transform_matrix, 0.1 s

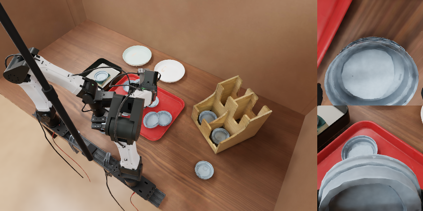R 365 -24 130, 44 64 -63, 72 -67 -18, 88. L 140 31 52, 3 -5 -100, -85 -53 0, 95. Camera -165 -501 965, 48 33 -81, 57 -82 0
right matrix: 0.539 0.715 0.444 0.365 0.367 -0.675 0.641 -0.024 0.758 -0.182 -0.626 0.130; gripper: 0.088
left matrix: 0.531 -0.847 0.031 0.140 -0.845 -0.532 -0.054 0.031 0.062 0.002 -0.998 0.052; gripper: 0.095

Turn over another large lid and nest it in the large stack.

right matrix: 0.404 0.834 0.375 0.366 0.129 -0.458 0.880 -0.020 0.906 -0.307 -0.292 0.184; gripper: 0.084
left matrix: 0.673 -0.738 0.049 0.171 -0.708 -0.662 -0.244 0.024 0.212 0.130 -0.969 0.103
